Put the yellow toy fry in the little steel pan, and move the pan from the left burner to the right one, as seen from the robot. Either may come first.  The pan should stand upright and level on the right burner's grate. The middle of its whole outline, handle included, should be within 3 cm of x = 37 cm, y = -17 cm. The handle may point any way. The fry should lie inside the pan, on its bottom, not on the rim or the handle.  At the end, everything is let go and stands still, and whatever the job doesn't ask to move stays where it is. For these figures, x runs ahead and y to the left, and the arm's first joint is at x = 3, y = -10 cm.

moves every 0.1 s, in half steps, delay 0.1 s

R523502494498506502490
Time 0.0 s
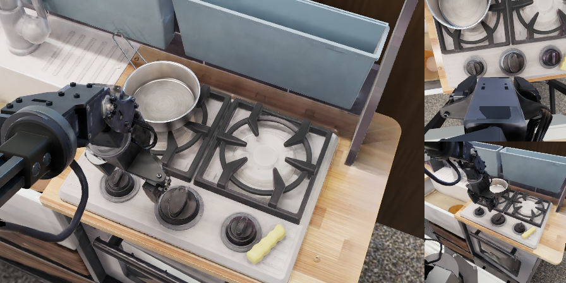C558 R480633320511598514415502552056

R547500491498510504490
R587502481495516508484
R613504476491520509489
R630506470491526509484
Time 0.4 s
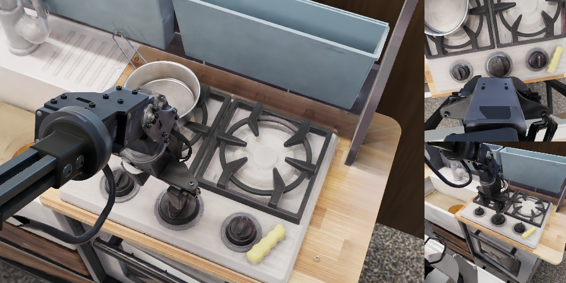C558 R493634317508599509418501557037

R630510468491526509489
R616520470491526509489
R602528473491524509494
R566534481493516507500
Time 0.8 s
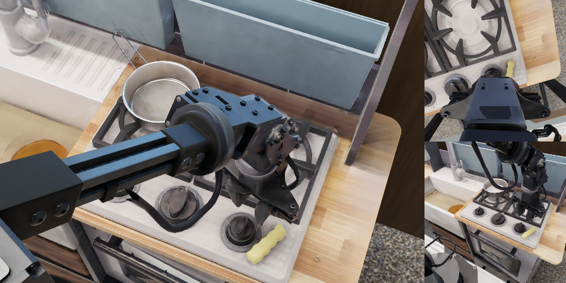C558 R516637312502600502428500569021

R541536488498512504500
R517520496
R504502502500500500500
R502496504
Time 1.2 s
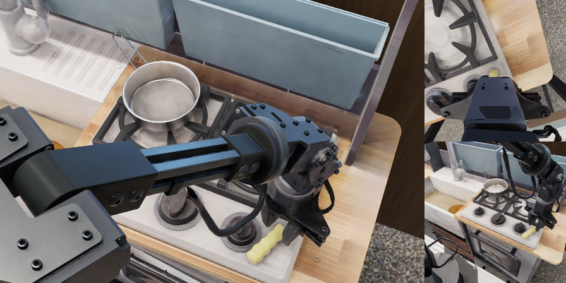C558 R520642310498600498432500573021

R504494502
R506494503
R506496503
R504496504
R506494505
R506494503
R506494503
R506496503
R506496503
R504494504
R506494503
R506496503
R500512504
R496532504
R494538501
R488538501
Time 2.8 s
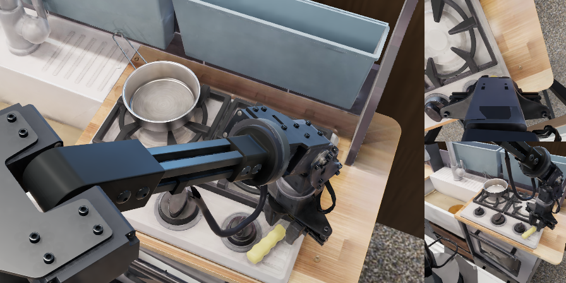C558 R520646311500600500431500573021

R492528503
R494520501
R498510502502500498478
R496506500500500500478
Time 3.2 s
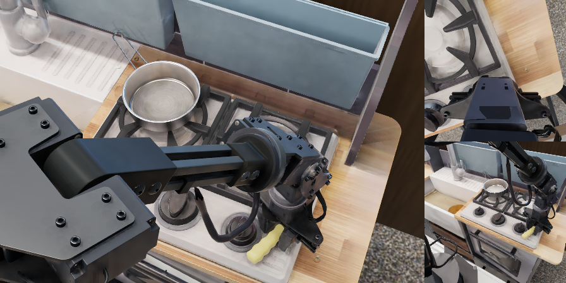C558 R520649312501600501431501573013

R496506500500500500488
R496506500500500500488
R496506500500500500488
R496480500
R496456500
R489428513
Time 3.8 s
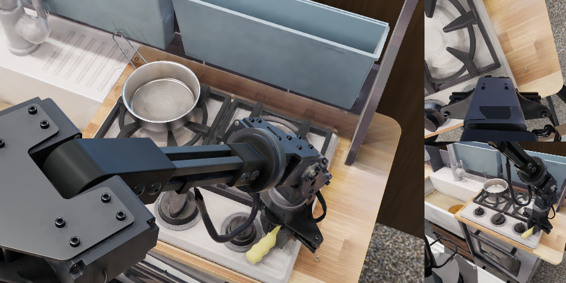C558 R518648311499600498432500573013

R485408531502498496490
R462426570505494494490
R443452602504492496490
R427472615502488498490
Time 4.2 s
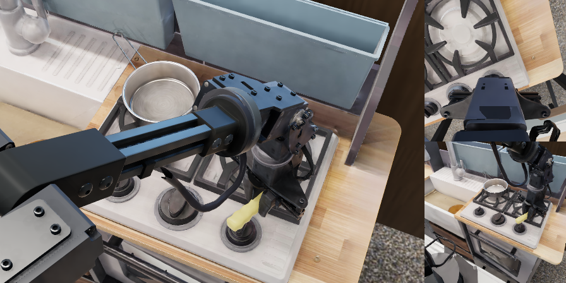C558 R511635321499600498432501574013

R423480614502490498490
R419488612500490500490
R417492612500490500490
R425500600500492500490
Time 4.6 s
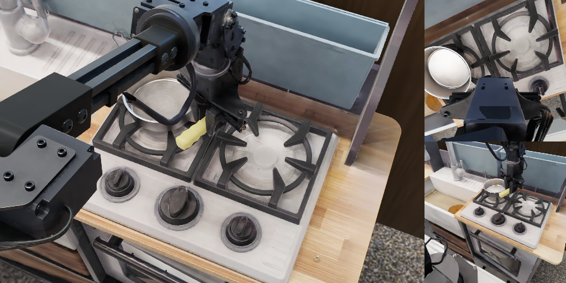C558 R496631344500600500430500572013

R428506589500492500490
R449516563500492500490
R463524544502492500490
R484514518
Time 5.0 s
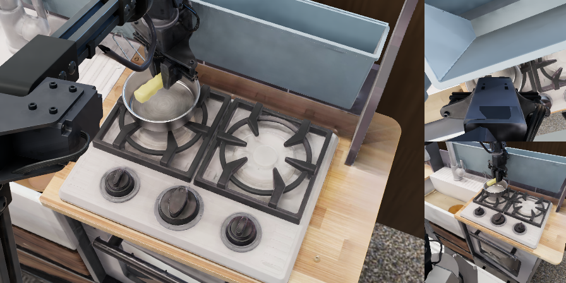C558 R485635357500600499427501568013

R502500502500500500490
R504492500
R504492502
R502494504
R502494504
R502494504
R502492504
R502492504
R502492504
R502494502
R502496502
R502496502
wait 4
R504516500
R508534497
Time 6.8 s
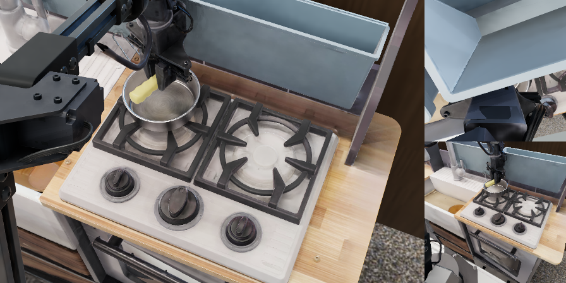C558 R485636357500600499427501568013

R509538495
R509542491
R507536491
R507528493
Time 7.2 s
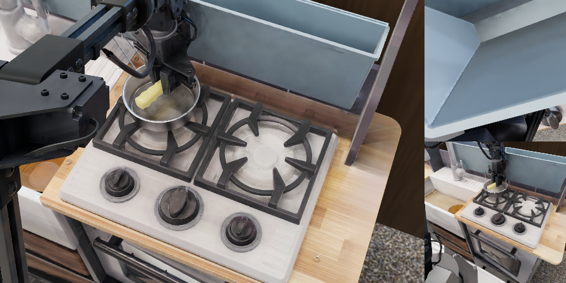C558 R486641358501600501427500569013

R505516494500500500516
R503510494498500502516
R502508496498500502512
R502506496
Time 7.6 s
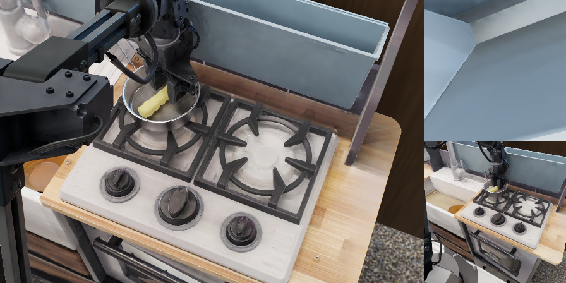C558 R487643358501600501427500569027

R502506496
R502504496
R502504496
R502486496
R502466496
R507446487
R515432477
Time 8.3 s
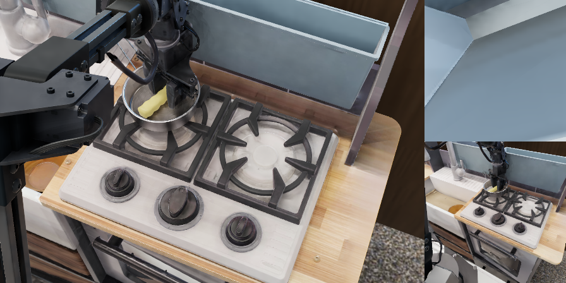C558 R486640355499600497427502569027

R530452463
R540484446
R531516455
R521534472500504500500
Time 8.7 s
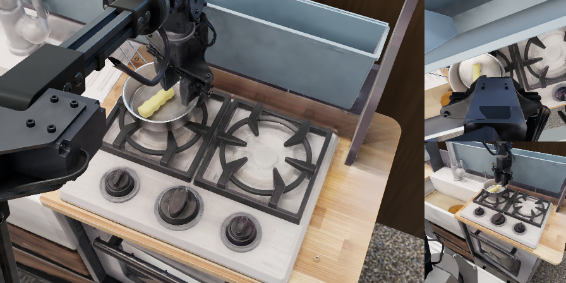C558 R493634349500600499428501569027

R507520489
R496504498500498500500
hold
hold
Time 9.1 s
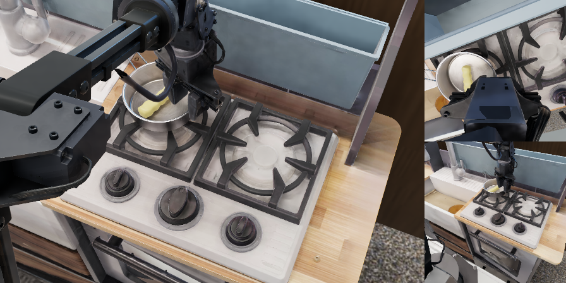C558 R493636348500600500428500570027

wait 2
R498516498
R496530498
R494530495
R494528495
R492526497
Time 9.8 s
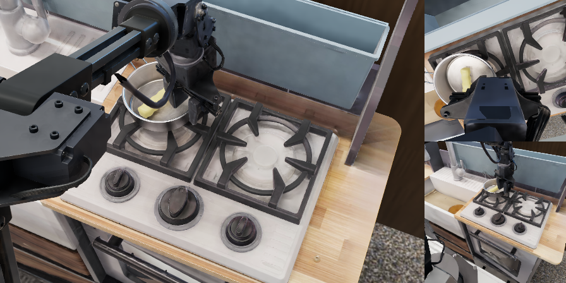C558 R494639348501600502428499570027

R492522497
R494514497498498500473
R496508498498500500473
R498506498498500500487
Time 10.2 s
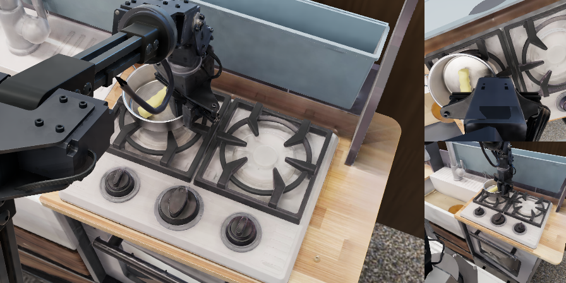C558 R493642347501600502427499568008

R498506498498502500493
R498506498498502500493
R498506498498502500493
R498484496498500500493
R499464492
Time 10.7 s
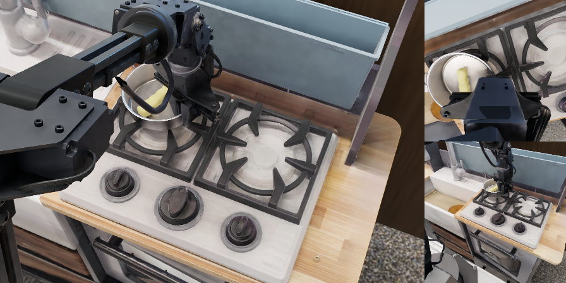C558 R493641347501600502427499568008

R526456481498490500493
R555452472500480500493
R584466465500480500493
R600484465500480500493
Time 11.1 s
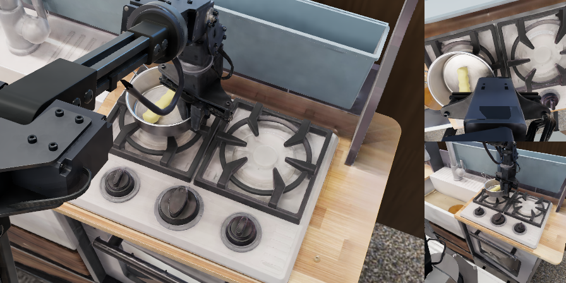C558 R500636342500600498417501556007

R605492463500478500493
R603496461500478500493
R595504462498480502493
R588510465498482502493
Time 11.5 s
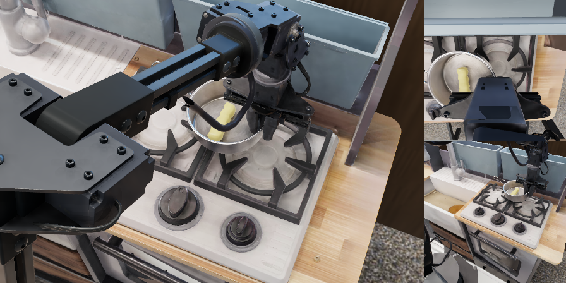C558 R520634336501600500407501538007

R565520475500490502493
R542528482500498502493
R517516494
R500504502500498500493
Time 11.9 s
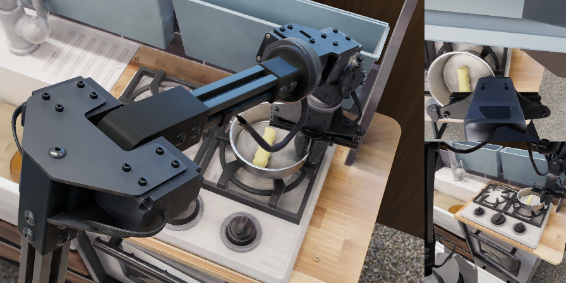C558 R529639332499600498405500532007

R498498502
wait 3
R496512502
R494524501
R494524501
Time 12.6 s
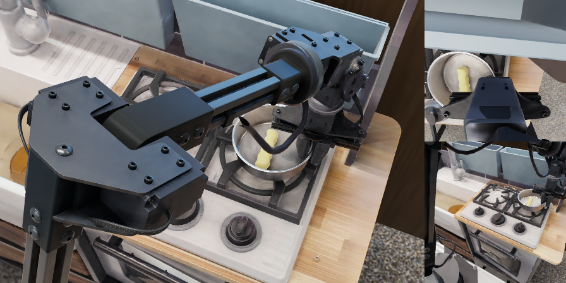C558 R530639332501600501405501532007

R492520501
R494514501498500502521
R494508501498500502521
R494506499498500502515
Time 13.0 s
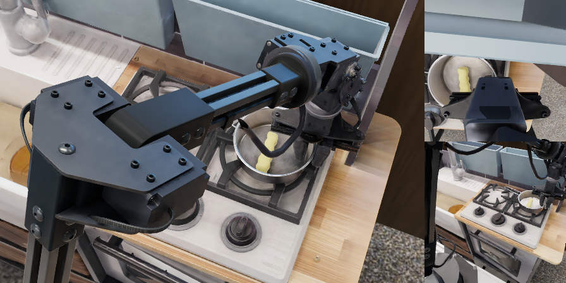C558 R529641333501600501405501532026

R496504500
R496504500
R496504500
R496506500
R496486498
R496466500
R497438494
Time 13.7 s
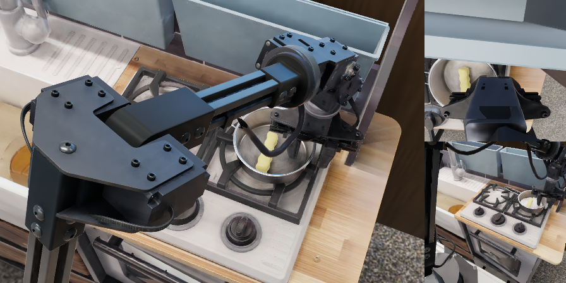C558 R528641332499600499405500532027

R498420486
R502430464502500498517
R501454440502500498517
R505474436500504500520
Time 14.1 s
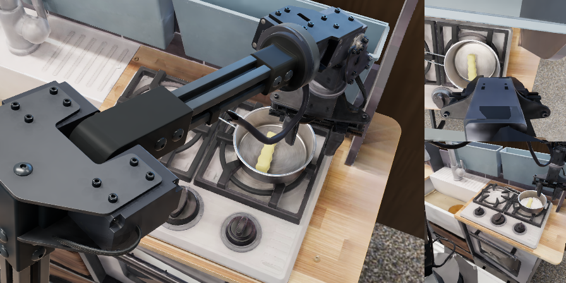C558 R528628327501600501405501530043

R502488444498506502513
R499494472498502502507
R497498492
R496500498
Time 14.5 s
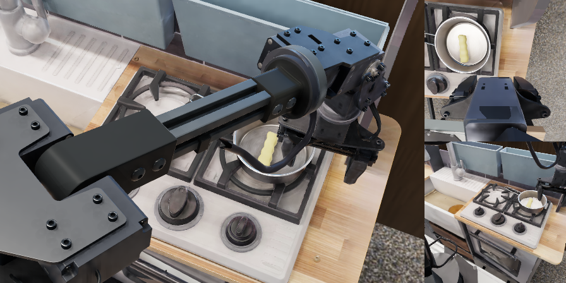C558 R529626321501600500405500532055

R496500498
R498500498
R498500498
R496500498
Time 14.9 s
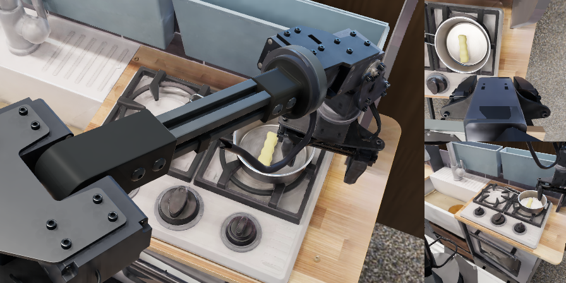C558 R529626321501600500405500532055

R496500496
R498500496
R496500498
R498500498
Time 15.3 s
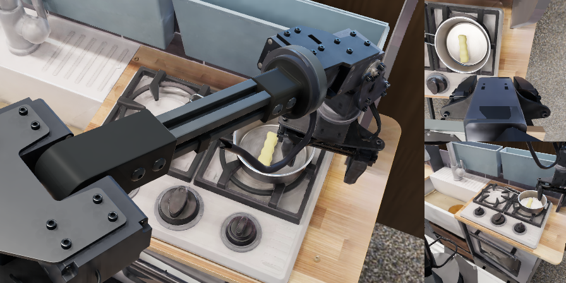C558 R529626321501600500405500532055

R496500498
R496500496
R498500496
R498500496
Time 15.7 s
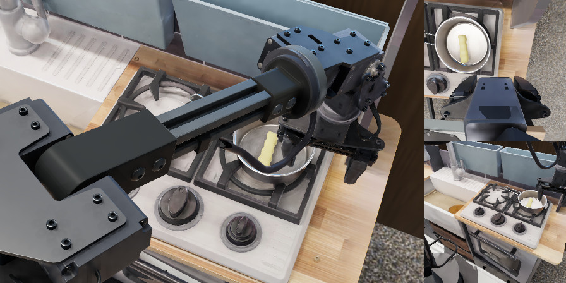C558 R529626321501600500405500532055

R498500498
R498500498
R496500496
R496500498
R498500498
R498500498
R498500496
R496500496
R496500496
R498500498
done
